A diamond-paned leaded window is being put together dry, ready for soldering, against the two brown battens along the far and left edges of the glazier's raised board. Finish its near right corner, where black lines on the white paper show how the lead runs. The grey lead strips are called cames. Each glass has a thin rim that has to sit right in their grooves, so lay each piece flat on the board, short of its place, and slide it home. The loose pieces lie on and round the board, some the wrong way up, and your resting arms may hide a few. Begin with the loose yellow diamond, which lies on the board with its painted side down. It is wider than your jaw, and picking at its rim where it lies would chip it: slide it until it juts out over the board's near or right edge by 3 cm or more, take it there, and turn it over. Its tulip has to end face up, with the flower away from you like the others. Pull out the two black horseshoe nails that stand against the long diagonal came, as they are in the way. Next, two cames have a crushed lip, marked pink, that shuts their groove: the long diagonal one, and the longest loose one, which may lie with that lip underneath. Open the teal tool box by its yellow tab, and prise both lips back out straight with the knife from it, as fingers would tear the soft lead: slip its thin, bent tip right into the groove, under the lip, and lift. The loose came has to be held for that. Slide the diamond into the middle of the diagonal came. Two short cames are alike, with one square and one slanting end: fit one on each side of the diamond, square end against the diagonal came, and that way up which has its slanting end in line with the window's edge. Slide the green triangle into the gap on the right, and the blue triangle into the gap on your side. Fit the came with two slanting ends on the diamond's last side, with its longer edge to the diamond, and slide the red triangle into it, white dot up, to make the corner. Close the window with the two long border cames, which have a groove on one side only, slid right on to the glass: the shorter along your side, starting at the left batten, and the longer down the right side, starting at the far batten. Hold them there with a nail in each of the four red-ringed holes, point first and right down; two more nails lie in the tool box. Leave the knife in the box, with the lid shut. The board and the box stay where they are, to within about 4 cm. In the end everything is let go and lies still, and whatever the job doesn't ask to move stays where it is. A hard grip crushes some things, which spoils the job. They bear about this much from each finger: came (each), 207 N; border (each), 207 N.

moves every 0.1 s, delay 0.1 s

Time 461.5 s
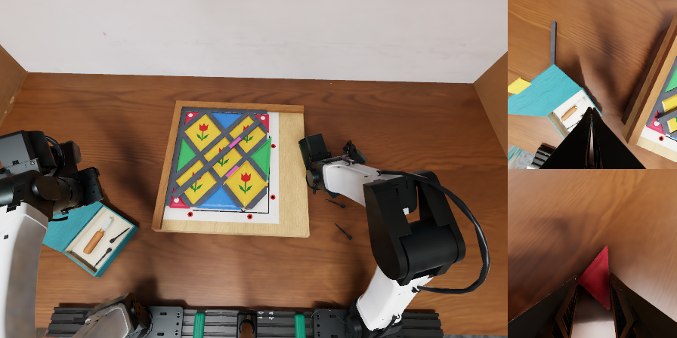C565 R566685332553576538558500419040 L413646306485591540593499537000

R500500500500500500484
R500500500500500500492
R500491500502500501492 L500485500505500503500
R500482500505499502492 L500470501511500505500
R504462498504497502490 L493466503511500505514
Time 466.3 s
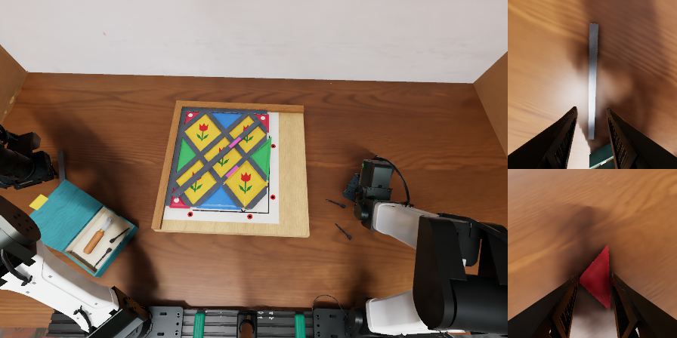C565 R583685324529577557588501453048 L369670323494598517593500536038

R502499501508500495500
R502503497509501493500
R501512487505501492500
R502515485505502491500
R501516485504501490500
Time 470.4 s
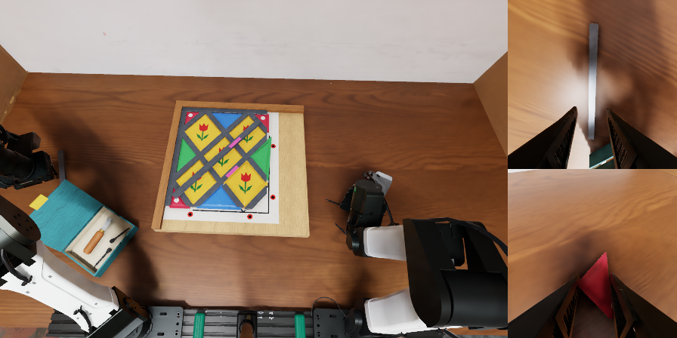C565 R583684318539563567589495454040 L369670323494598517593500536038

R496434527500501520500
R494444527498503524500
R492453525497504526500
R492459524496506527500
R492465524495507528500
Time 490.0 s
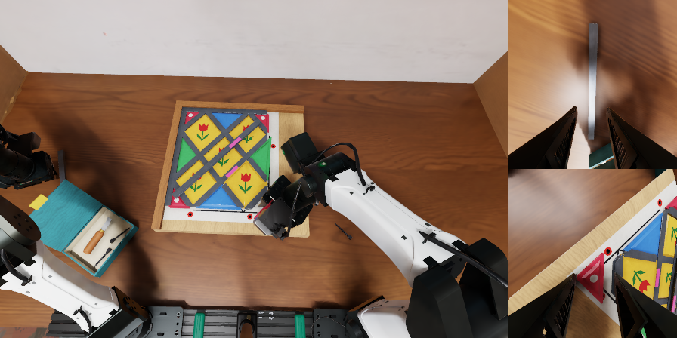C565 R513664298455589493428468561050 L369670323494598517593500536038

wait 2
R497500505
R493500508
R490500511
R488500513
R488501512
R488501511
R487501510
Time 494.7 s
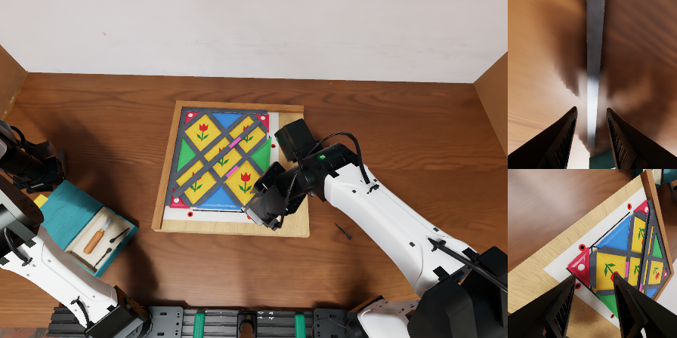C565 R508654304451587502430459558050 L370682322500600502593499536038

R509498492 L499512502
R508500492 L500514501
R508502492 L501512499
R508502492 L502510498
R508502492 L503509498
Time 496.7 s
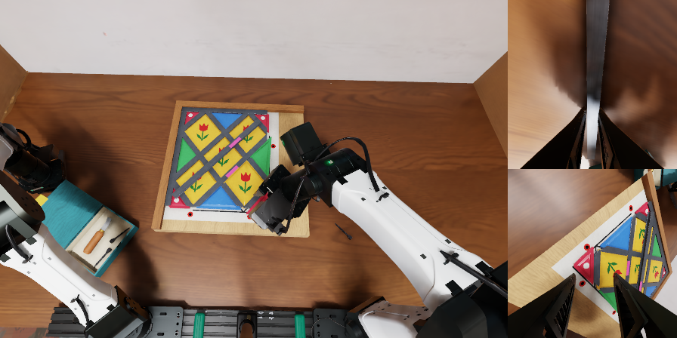C565 R510654302451587503430458558050 L370686322499600501593500537014

L498498502501500500494
L498498502501500500494
L498498502
L498498502
L498498502
hold
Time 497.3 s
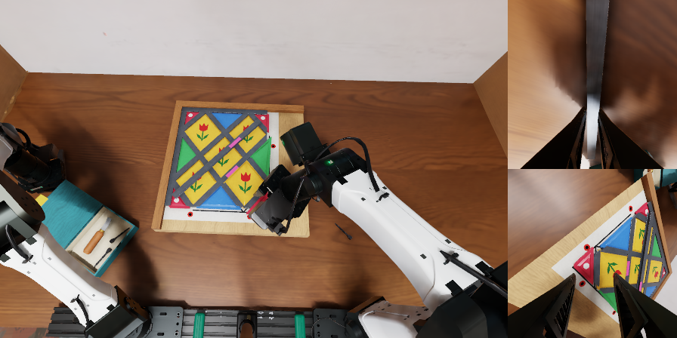C565 R510654302451587503430458558050 L369686323499600501593501537014

hold
hold
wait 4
R500503497496511495492
R499505494493521491492
R499508492491531486484
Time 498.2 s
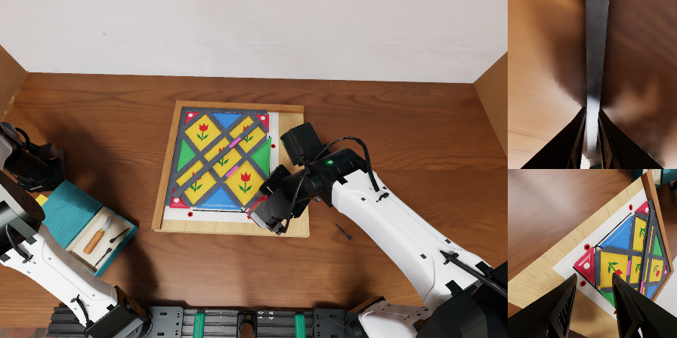C565 R510654301453588503433462563043 L369686323499600501593500537014

R499508491490536484487
R501507493491540483484
R501506497492541483489
R498504501493542483485
R496504503494542483489
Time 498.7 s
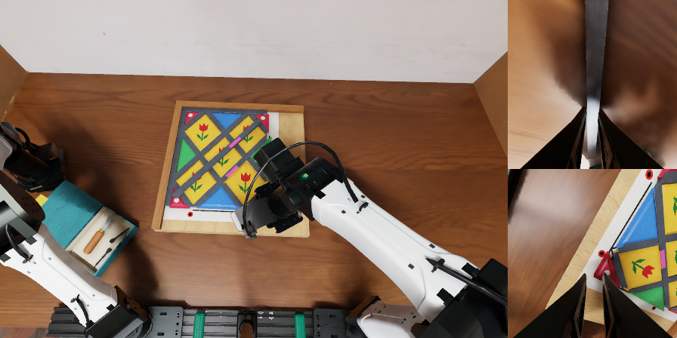C565 R510658294474596502455486588018 L369686323499600501593500536014

R495503503495541483490
R495503502496540484495
R495506507498530487494
R494509510500520491500
R495512511500511493500
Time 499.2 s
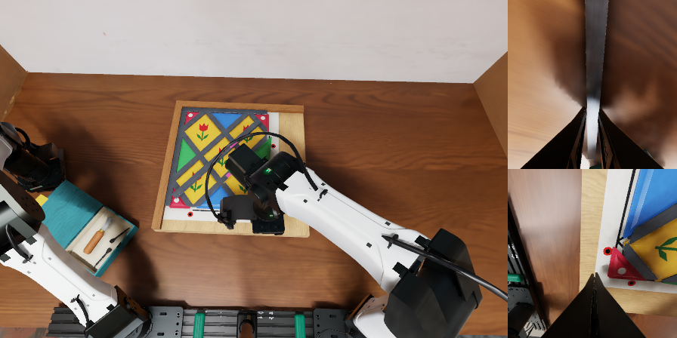C565 R510661291495600496495504600000 L369686323499600501593500536014

R495513509500505493500
R495508508501502495500
R495502508503501497500
R494497508504500499500
R494496508504500499500
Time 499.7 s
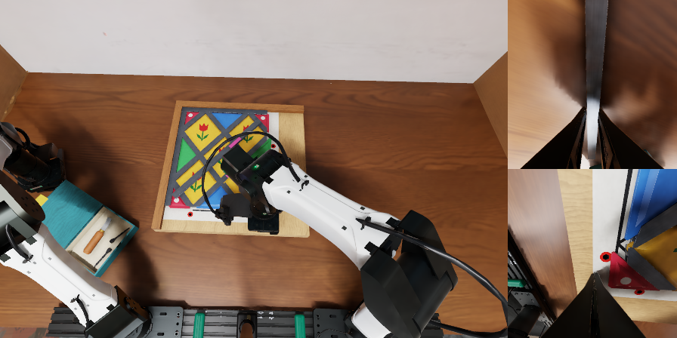C565 R510666292501600492502508600000 L369686323499600501593500536014

R494496507504500499500
R494497507504500499500
R496498505503500499500
R498500503
R499500502
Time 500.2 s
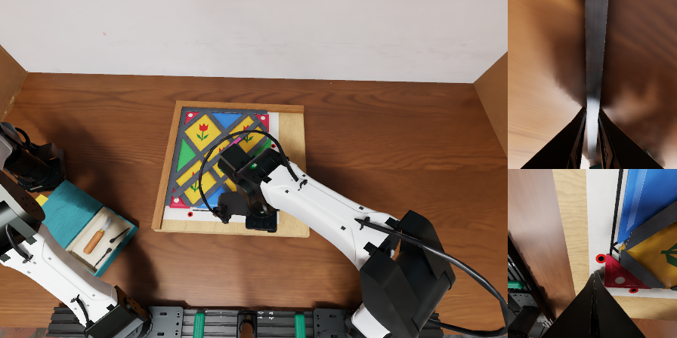C565 R509665293501600494503506600000 L369686323499600501593500536014

hold
R499500503501499501500
R499500507502500502500
R500500508
R500500511502500503500
R500500510502499503500
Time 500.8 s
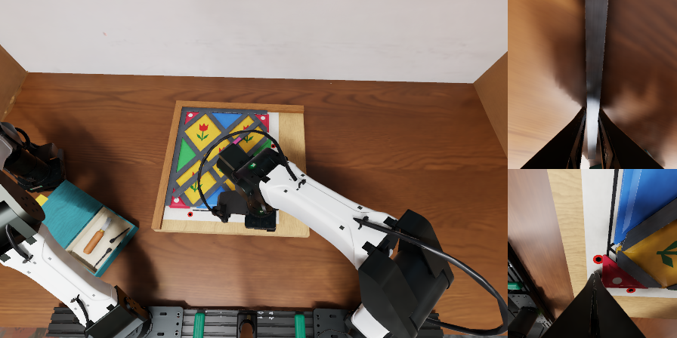C565 R508665294501600496503504600000 L369686323499600501593500536014

R502500511502499503500
R503500512502500502500
R503500511
R503500508
R502500507
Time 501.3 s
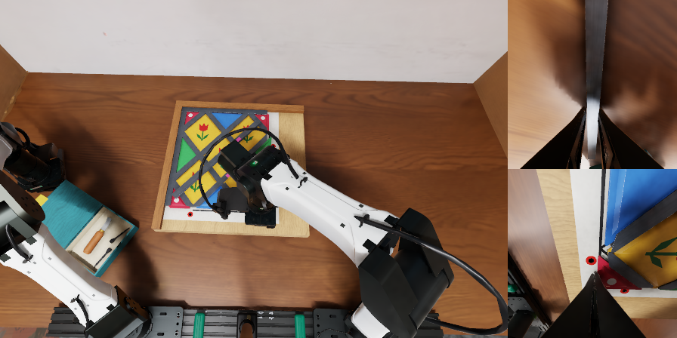C565 R508665296500600498503502600000 L369686323499600501593500536015

R502500506
R502500506
R502500506
R502500505
R501500503
hold
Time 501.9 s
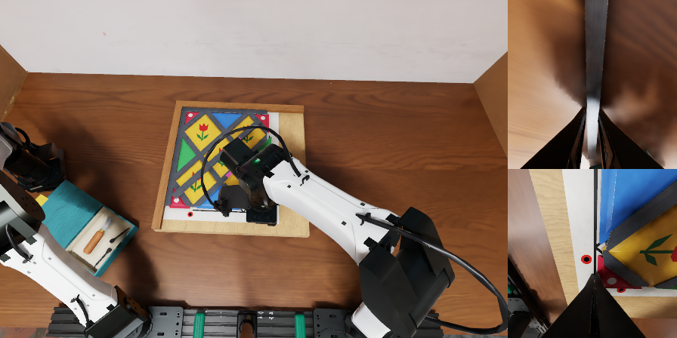C565 R509665298499600498503502600000 L369686323499600501593500536015

hold
hold
hold
R500498495 L498493503500511501490
R500496489 L496487505500521501490
R500496489 L493482508500530501490
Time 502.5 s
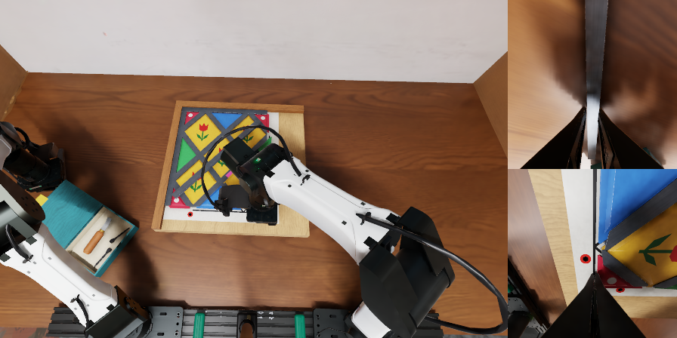C565 R509665298499600498502502600000 L369685323500600501595500532015

R501496490 L492481509500534502490
R501479488505500505500 L493477509501534502490
R500462486510500509500 L494472508501533503490
R499465489509500509500 L497459509503530505490
R499481493505500505500 L499450510504527506490
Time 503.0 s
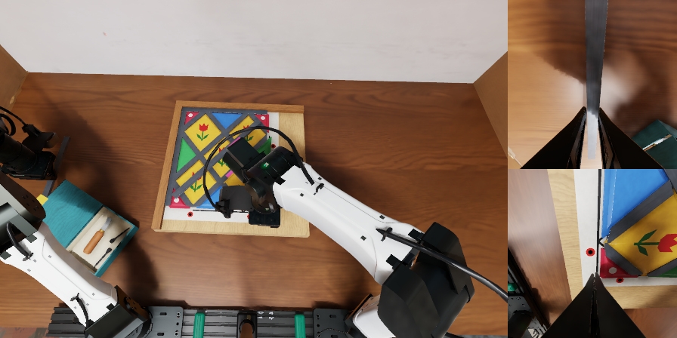C565 R509658296493600505502495600000 L367675326499600502600501494015

R515497502501515502514 L501440509505524507490
R529499512500529503510 L501431512508523509490
R540495519501540505516 L503427513509522510490
R544490523503546507508 L506424512510521511490
R543490522503547507514 L524438513508521509490
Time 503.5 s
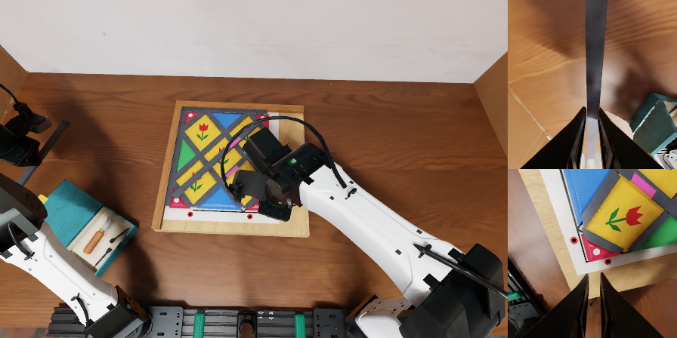C565 R516654301489599512529492595016 L367656328496600506594506467015

R544491522503548507510 L542453513506520506490
R544492522503548508513 L560470510503520503490
R544492521503549509508 L569481506501519501490
R544492521504549509506 L571489500500517500490
R544491521504548509500 L570491498501516500490
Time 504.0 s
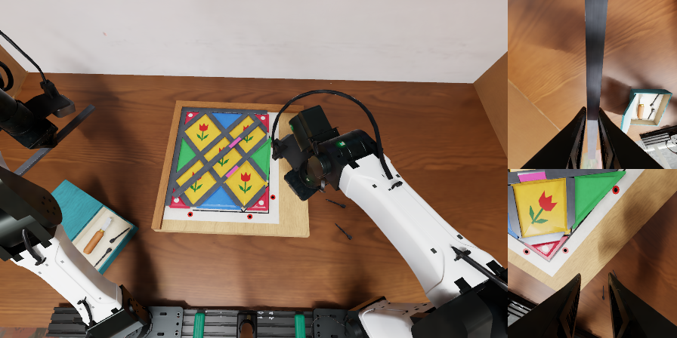C565 R533650313490597524580493560036 L387644334495599510581510442015

R544490521505548510500 L570491493500516500490
R544488523506548510500 L570491491501515500490
R528489516505534507500 L569491487501515500490
R514490509504520504500 L568492483500515500490
R503493504503510503500 L566493479500514500490
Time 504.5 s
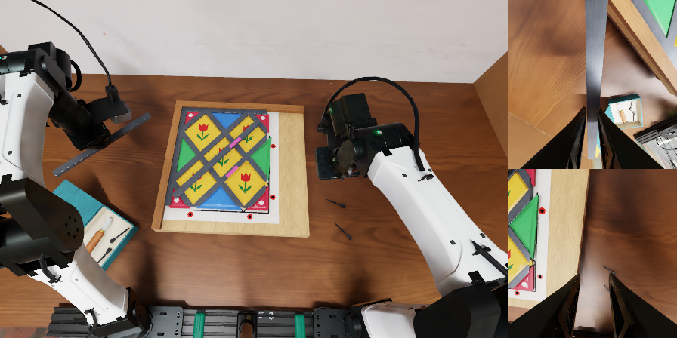C565 R547648320497595532599500510037 L417644332498600508563507423015

R502494503502506501500 L565494477500514500490
R503494503502504501500 L563494472500514500490
R503494503502503500500 L561495470500514500490
R502495502 L559495466500515500490
R502496501 L558496463500515500490
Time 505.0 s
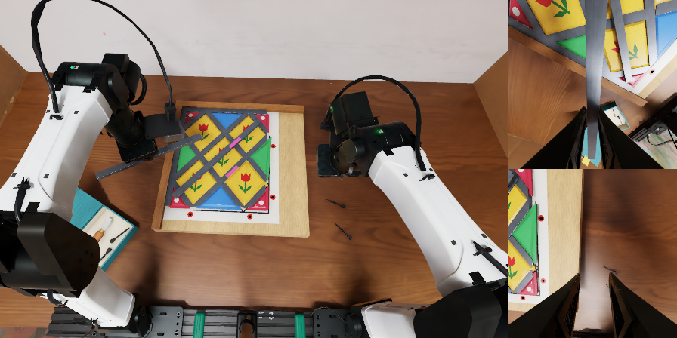C565 R547648321497594533600502504037 L446643323501600505542504409015

R501497501 L555496458500515500490
R501498500 L553497455499515500490
R500498500 L549497452499515501490
L547499450499516501490
L539512451499515501490
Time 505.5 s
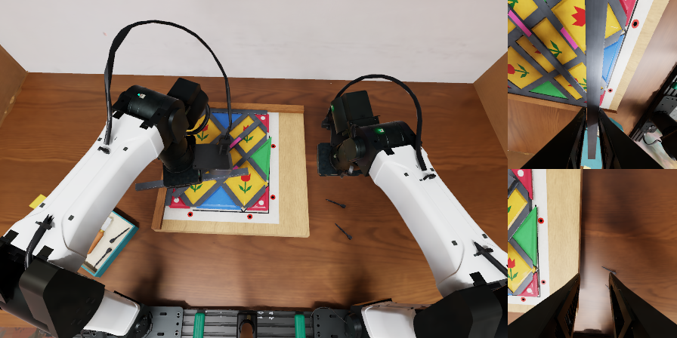C565 R548647321498594534600501503037 L473643305502600502511502401015

L532524453499513501490
L519533467499508501490
L509536478499503501490
L500536488
L496537492
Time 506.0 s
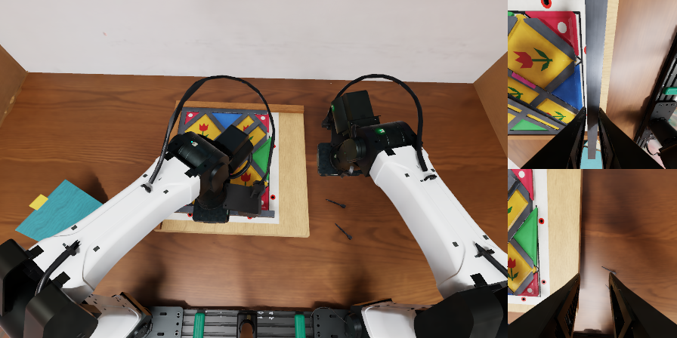C565 R548647321498594534600501503037 L483654293501600500496500400014

L496524492
L495512492
L497504494
L497503495
L497503495
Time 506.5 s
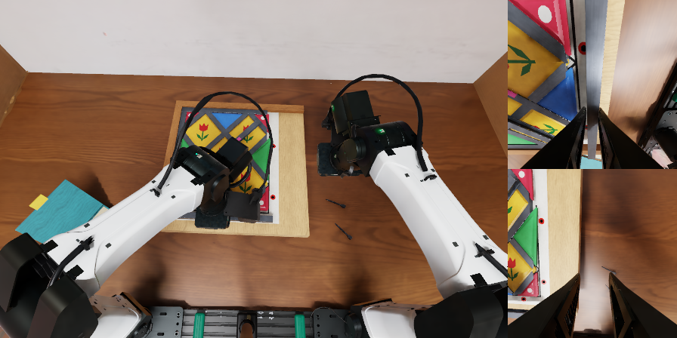C565 R548647321498594534600501503037 L483661293501600500497500400014

L497503495
L498501497
L499499498
L499498500
L499498500
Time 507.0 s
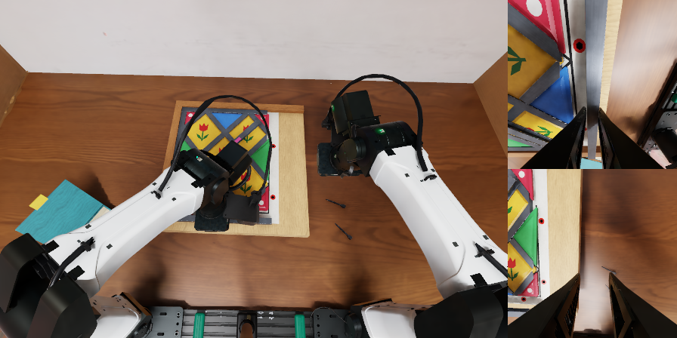C565 R548647321498594534600501503037 L482662291500600499498499400014

hold
hold
hold
L500506500
L500512501
L499515499
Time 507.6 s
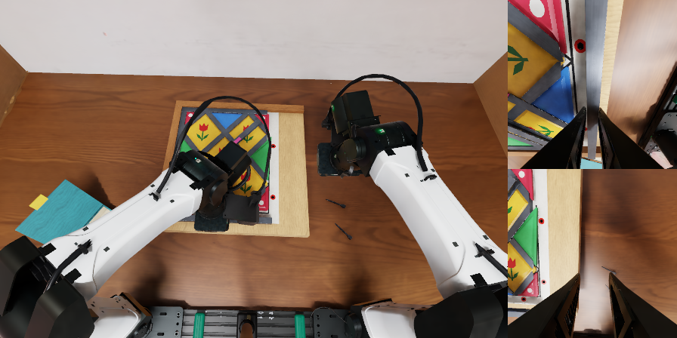C565 R548647321498594534600501503037 L482663292501600501498501400014

L499515499
L499514499
L499511499
L499509498
L499507499
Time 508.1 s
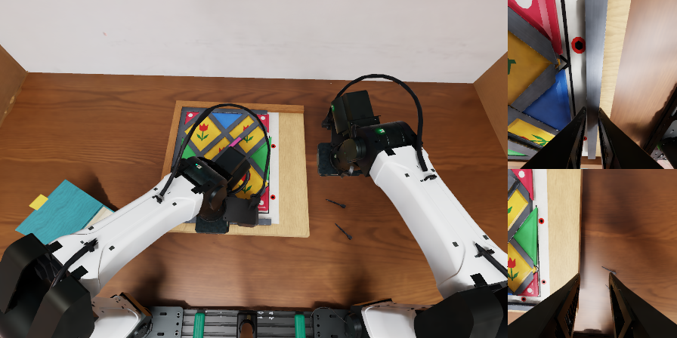C565 R548647321498594534600501503037 L482667292502600502498502400014

L496505499
L494504499
L494504499
L492503499
L490502499
L491502499
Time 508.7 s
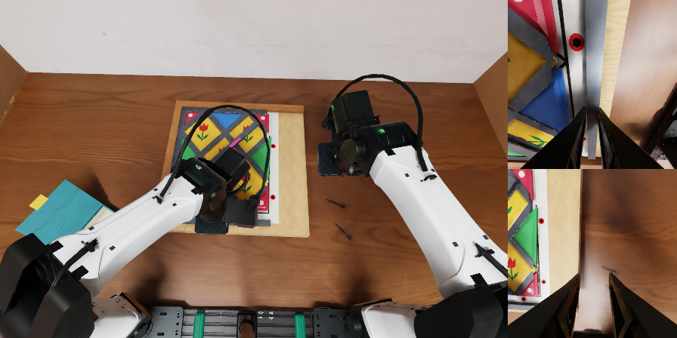C565 R548647321498594534600501503037 L481667291501600502498502400014

L492502499
L494502499
L495502499
L495502500
L495502500
L496502500
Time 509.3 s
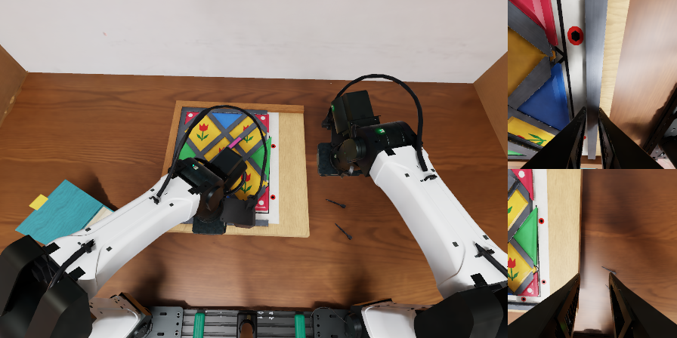C565 R548647321498594534600501503038 L480667291501600501498501400014

L497502499
L498502499
hold
L499502499
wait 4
L500499499499500501514
L500497500
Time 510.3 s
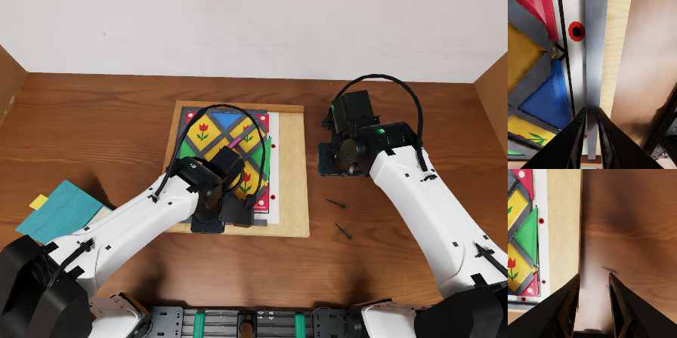C565 R548647321498594534600501503038 L480667292501600501498501400015

L500497500
L503497503501500500490
L504497503
L504497503501500499504
L504497503501500499507
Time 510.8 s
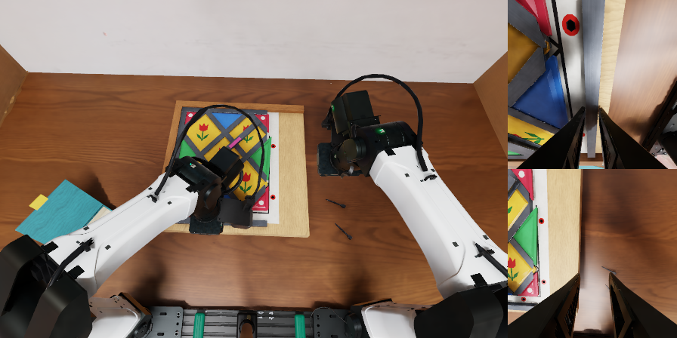C565 R548647321498594534600501503038 L479667291500600500497500400019

L504497503
L504497503
L504497503
L504497503
L504486503506499496500
L503474503511499492500
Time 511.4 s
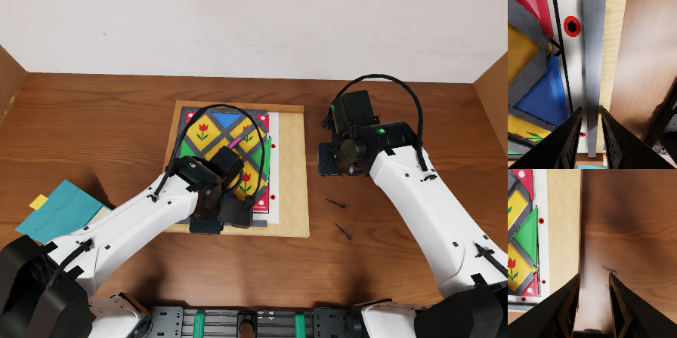C565 R548647321498594534600501503038 L479667291500600500497500400024

L502476501510499493500
L501484499507500495500
L500497498
L499501497
L489501493499500501493
